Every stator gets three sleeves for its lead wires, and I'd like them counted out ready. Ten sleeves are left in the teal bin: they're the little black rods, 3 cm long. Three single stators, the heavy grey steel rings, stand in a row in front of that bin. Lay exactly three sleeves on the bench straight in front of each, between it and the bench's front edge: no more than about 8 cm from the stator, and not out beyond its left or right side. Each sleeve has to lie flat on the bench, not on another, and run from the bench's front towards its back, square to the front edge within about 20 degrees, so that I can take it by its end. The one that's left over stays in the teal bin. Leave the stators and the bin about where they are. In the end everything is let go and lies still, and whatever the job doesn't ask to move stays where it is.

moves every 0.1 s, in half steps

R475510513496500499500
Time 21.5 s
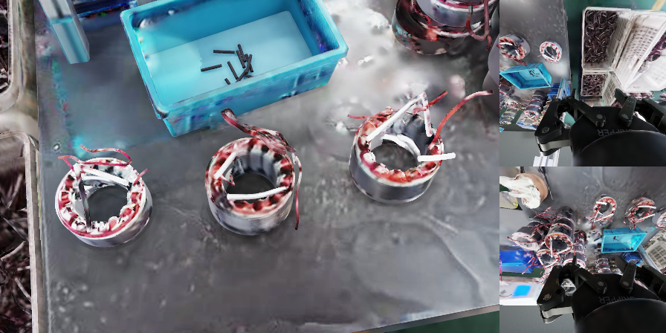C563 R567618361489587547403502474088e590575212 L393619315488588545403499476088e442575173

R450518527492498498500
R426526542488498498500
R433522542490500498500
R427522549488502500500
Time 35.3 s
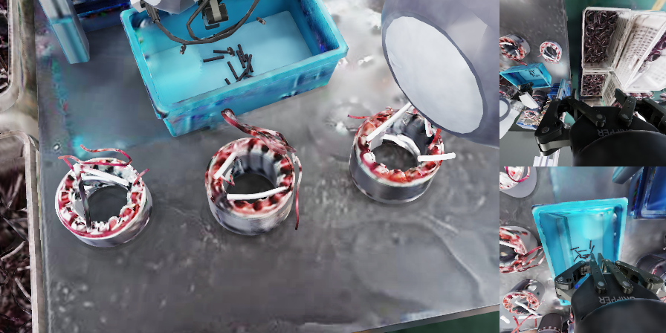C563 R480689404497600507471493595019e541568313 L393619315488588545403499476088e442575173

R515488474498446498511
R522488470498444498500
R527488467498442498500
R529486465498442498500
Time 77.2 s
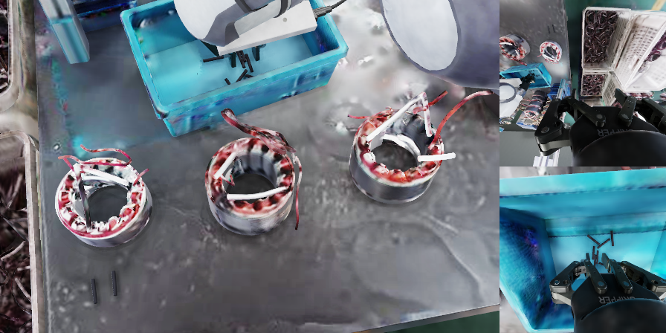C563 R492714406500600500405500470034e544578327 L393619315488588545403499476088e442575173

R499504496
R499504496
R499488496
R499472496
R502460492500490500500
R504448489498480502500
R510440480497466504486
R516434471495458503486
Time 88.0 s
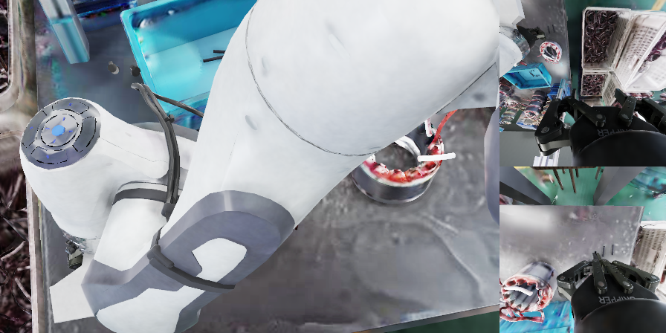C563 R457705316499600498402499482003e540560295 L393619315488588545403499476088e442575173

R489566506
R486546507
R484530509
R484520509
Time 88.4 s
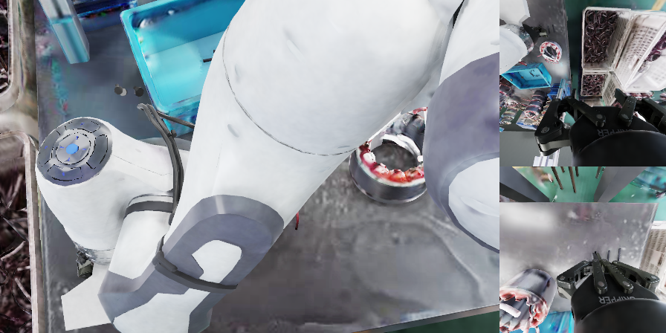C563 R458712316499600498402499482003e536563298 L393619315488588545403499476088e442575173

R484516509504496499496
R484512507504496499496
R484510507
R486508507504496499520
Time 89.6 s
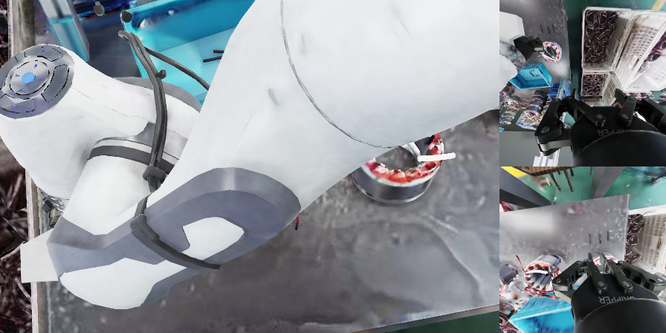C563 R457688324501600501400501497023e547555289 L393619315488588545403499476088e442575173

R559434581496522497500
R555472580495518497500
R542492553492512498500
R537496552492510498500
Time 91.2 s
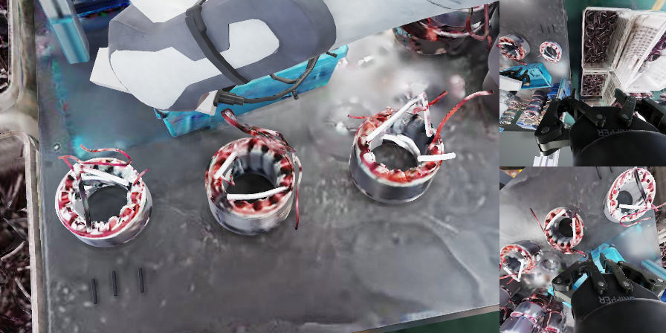C563 R479682368503600501405503532023e552556298 L393619315488588545403499476088e442575173

R524500566492510498500
R528498577492512498500
R523498560492510500500
R524500564494510501500
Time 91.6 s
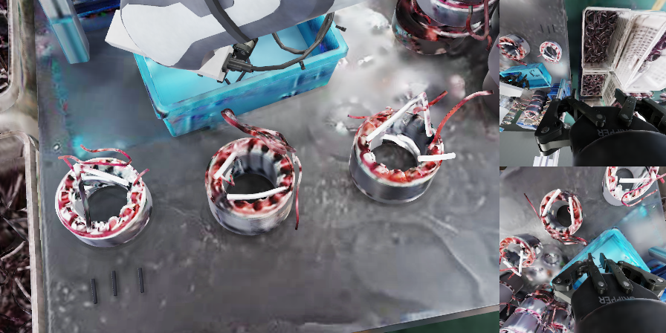C563 R483682379504600501408503540023e552558302 L393619315488588545403499476088e442575173

R524500566494512501500
R528500577492514500500
R521500559492510500500
R516524554492510500500
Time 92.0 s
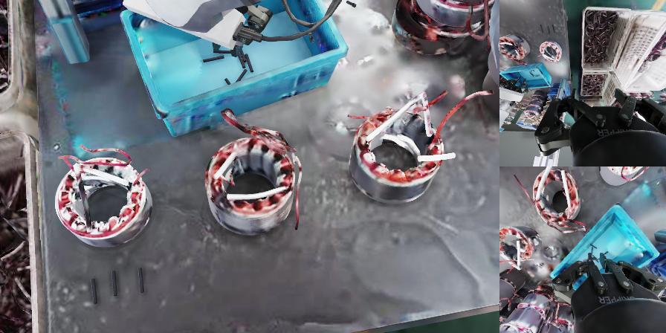C563 R488683389504600501411504546023e551560307 L393619315488588545403499476088e442575173

R509546547492512500500
R509566547492514500500
R503554535494512501500
R498564530495508503500
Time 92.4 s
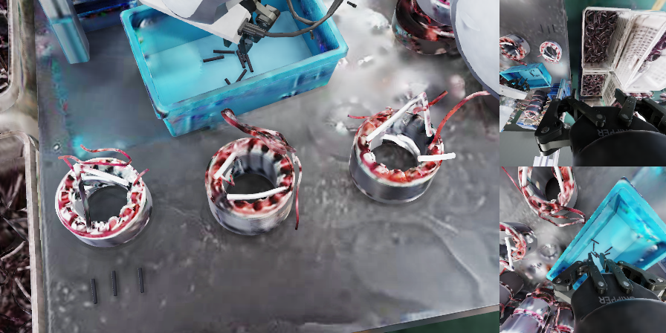C563 R491691395506600498414506551024e549565313 L393619315488588545403499476088e442575173

R493572523
R492578519
R493566515
R494558511
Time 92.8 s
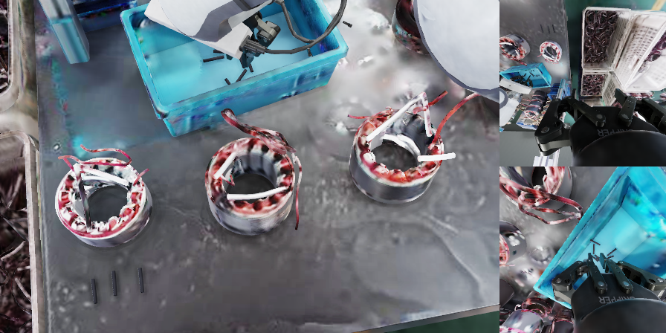C563 R491702397505600498415506552024e546570319 L393619315488588545403499476088e442575173

R494548509
R495540505
R495532503
R495526503
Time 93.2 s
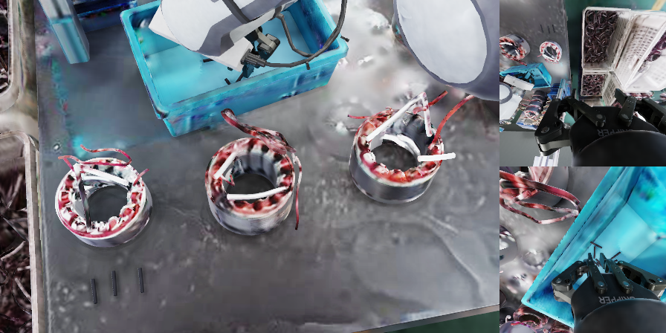C563 R491709397505600497415505552024e545573322 L393619315488588545403499476088e442575173

R495522503
R495518503
R495512503
R497510504
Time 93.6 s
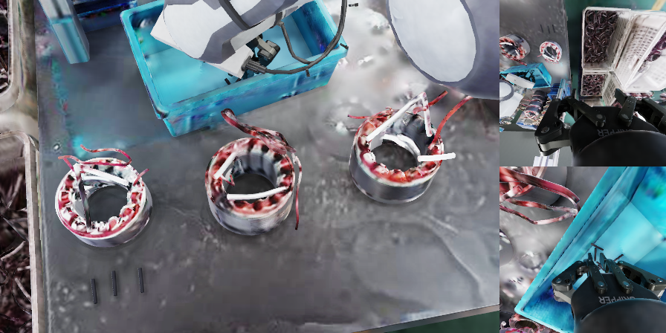C563 R491712397504600497415505552024e544575323 L393619315488588545403499476088e442575173

R497510504
R497510504
R497510504
R497508504
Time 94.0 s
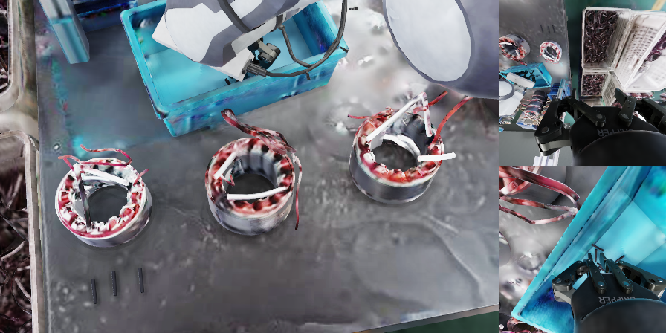C563 R491713397504600497415505552023e544575323 L393619315488588545403499476088e442575173

R497506504
R497504504
R497504504
R497504504
R497504504
R497504504
R498504502
R498504502
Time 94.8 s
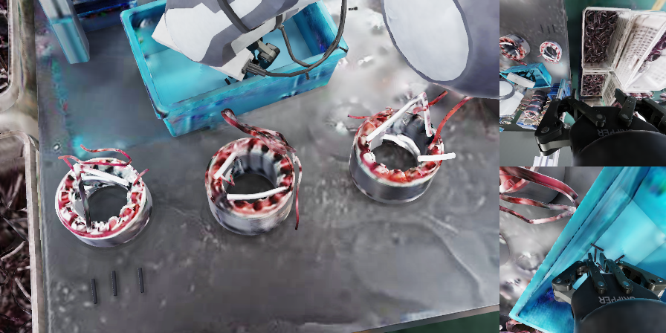C563 R491713397504600497415505552023e543576324 L393619315488588545403499476088e442575173

R498504500
R498504498
R498504498
R500504498
R500504498498500500476
R500504498498500500476
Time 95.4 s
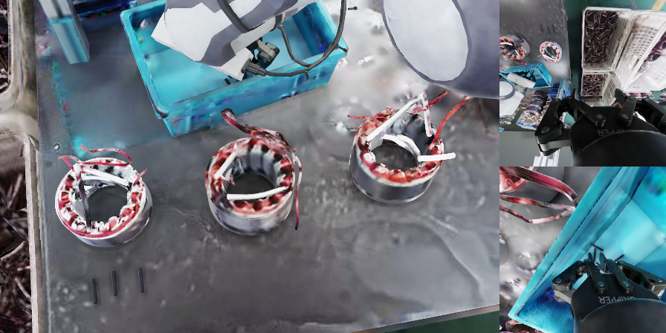C563 R490714398504600498415505552015e543576324 L393619315488588545403499476088e442575173

R500504498498500500477
R501502494498500500493
R501502494
R501502494
R504482493
R505462493
R504426499
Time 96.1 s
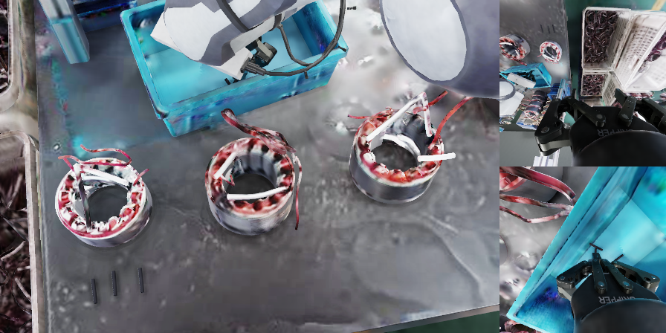C563 R490714398504600498415505552004e543576324 L393619315488588545403499476088e442575173

R505390503
R504354511
R505332513
R506344511
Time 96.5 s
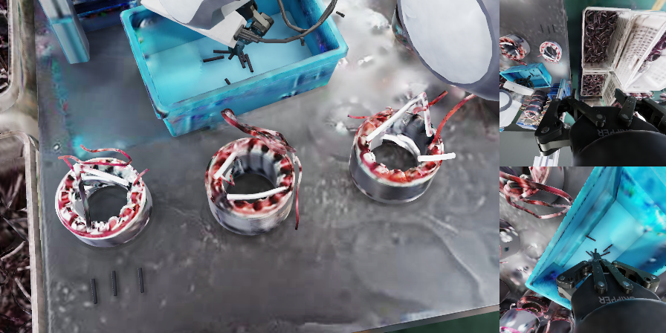C563 R490699402505600498415505553004e545572321 L393619315488588545403499476088e442575173

R506366509
R506412501
R505448493495496503496
R506470489495496503496
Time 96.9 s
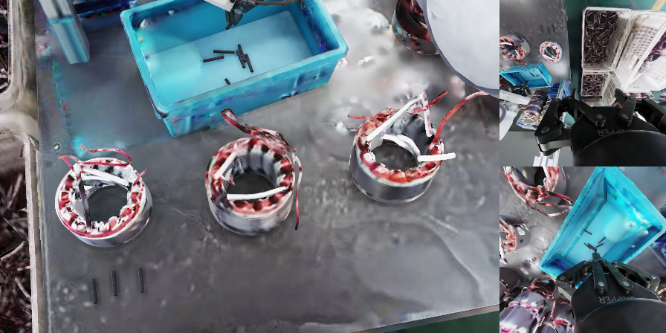C563 R489688405505600499416505554004e547568317 L393619315488588545403499476088e442575173

R507478485495496503496
R507478487495496503496
R505478487495496503496
R506478489
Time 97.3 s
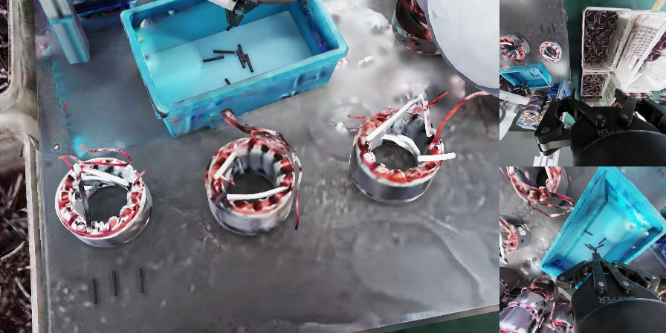C563 R490688404505600497415505553004e548568317 L393619315488588545403499476088e442575173

R504478491
R504482491
R502490492
R502498492
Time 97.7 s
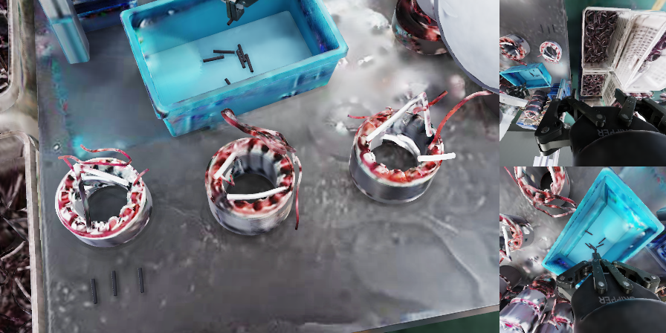C563 R490684404504600497415505552004e549567316 L393619315488588545403499476088e442575173

R502504492
R501506494
R500506498
hold
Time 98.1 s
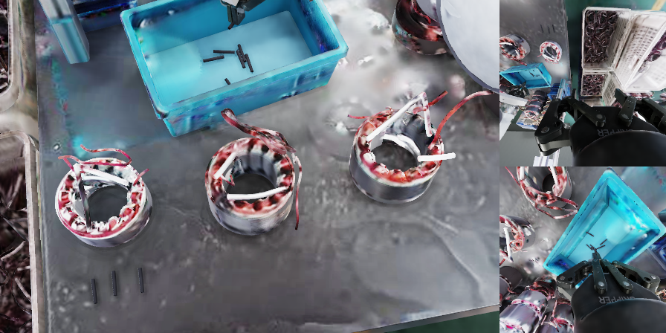C563 R490685402504600496415506552004e549567316 L393619315488588545403499476088e442575173

hold
R497500504
R497498504
hold
hold
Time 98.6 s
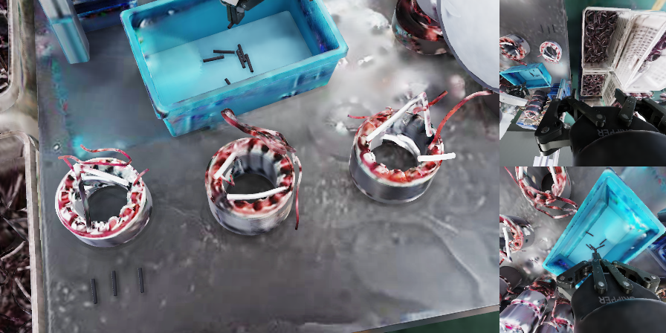C563 R490685403504600496415505552004e549566316 L393619315488588545403499476088e442575173

hold
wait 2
R517492477500494500496
R534482454498486500496
R536482452498486500496
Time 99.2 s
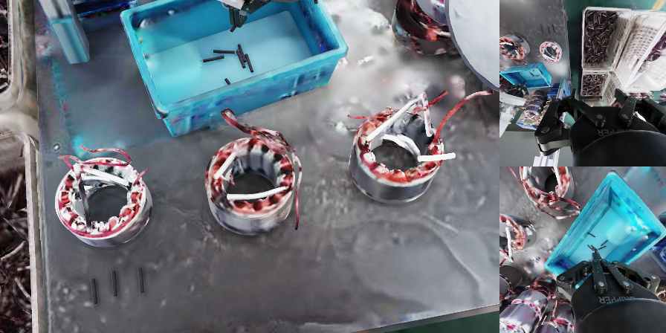C563 R492684400504600496413506550004e550565314 L393619315488588545403499476088e442575173

R547482440498482500496
R553486431498480502496
R558492422498478502496
R547496436498484502496
